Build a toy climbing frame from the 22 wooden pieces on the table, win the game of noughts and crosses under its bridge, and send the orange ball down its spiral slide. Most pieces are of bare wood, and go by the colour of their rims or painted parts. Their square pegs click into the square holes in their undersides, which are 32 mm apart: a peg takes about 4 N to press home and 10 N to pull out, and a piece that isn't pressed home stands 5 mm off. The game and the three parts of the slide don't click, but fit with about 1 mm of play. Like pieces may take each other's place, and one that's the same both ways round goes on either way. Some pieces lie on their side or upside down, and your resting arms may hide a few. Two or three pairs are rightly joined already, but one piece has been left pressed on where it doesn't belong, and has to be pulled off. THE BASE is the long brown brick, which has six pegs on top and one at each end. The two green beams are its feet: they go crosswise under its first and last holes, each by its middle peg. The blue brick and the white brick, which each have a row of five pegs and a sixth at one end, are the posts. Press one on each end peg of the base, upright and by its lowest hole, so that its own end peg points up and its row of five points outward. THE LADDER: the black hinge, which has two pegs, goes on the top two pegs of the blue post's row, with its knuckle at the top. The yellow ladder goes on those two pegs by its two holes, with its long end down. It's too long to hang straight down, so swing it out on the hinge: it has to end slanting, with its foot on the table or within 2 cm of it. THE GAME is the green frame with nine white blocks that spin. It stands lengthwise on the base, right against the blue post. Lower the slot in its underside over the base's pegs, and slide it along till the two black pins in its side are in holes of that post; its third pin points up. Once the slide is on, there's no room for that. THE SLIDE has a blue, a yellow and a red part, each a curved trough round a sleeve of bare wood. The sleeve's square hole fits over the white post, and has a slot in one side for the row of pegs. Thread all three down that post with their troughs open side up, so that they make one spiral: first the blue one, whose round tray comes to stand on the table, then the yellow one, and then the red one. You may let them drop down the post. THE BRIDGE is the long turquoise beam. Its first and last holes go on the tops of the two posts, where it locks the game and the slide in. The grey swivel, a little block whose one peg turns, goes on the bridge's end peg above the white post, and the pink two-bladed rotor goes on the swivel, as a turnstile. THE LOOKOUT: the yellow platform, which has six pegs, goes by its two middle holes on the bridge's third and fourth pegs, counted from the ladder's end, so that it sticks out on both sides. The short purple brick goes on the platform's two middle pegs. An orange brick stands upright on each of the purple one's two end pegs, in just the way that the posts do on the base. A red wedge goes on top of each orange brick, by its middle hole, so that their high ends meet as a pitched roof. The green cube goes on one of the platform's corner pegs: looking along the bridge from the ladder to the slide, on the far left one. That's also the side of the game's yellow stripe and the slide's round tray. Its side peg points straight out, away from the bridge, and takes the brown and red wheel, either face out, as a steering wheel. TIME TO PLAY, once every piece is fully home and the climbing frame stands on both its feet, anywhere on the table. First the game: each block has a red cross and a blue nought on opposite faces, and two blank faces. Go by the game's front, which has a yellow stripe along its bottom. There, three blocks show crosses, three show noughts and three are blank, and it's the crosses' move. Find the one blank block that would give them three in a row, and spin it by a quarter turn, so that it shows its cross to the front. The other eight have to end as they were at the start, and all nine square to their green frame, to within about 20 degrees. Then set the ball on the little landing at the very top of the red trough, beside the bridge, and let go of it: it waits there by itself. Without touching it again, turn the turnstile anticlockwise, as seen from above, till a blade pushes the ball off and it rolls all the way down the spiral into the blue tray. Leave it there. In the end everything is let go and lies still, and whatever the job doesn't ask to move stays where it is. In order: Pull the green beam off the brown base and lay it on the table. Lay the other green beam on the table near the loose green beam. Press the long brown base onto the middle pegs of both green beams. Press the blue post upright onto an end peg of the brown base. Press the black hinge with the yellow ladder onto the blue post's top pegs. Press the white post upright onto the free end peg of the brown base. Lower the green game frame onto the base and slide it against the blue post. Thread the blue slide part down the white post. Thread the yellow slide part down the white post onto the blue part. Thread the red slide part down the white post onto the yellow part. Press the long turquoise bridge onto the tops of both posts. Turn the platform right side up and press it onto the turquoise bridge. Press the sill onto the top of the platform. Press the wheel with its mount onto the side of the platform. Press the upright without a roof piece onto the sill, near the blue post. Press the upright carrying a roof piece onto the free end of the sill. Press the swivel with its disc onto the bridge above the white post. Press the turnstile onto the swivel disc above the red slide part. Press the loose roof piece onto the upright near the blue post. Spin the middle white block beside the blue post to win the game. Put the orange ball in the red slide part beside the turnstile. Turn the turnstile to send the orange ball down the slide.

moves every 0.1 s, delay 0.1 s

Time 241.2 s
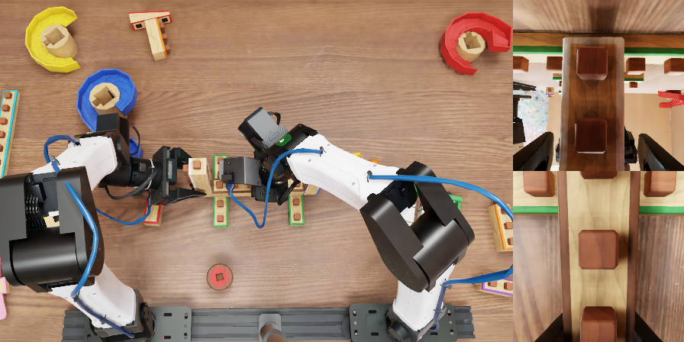C572 R499721311476597499497501600032 L473708311586551504495501600053

R499500500500500500516
R503501504503501497500
R505502505504501496500
R505502505504501496500
